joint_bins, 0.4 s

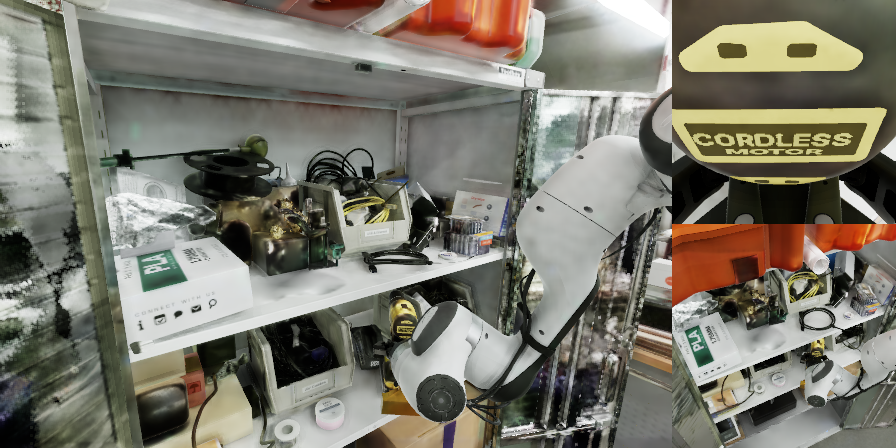R joints -23 51 31 -109 -145 118 147, 742 -16 112, 83 -44 -35, -49 -87 -6, 37. Camera 172 452 572, 87 -45 -21, -46 -89 0

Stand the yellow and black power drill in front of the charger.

126 129 129 128 126 129 127 0
